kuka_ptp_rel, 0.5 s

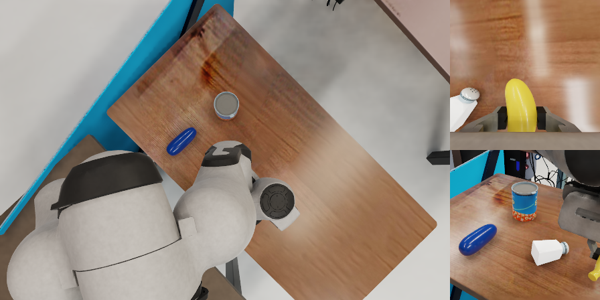R joints -23 18 -5 -157 12 174 6, 320 -192 49, -2 0 -100, -1 -100 0, 34. Camera 295 -78 1015, 3 4 -100, 74 -68 0

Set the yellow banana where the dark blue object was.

PTP_REL {A1 -2.85, A2 2.75, A3 2.38, A4 -0.14, A5 -0.60, A6 2.61, A7 -0.37}
GRIP(29.1)
